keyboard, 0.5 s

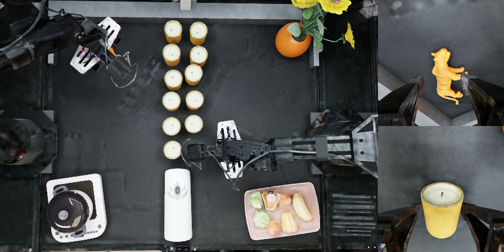R 152 836 -10, 19 98 0, -14 2 99, 54. L -206 769 255, 10 99 8, -64 12 -76, 48. Camera 856, 3 100 7, 100 -3 0

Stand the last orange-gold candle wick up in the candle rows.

L> a2 f11 w4 k4 e3 j4 x1
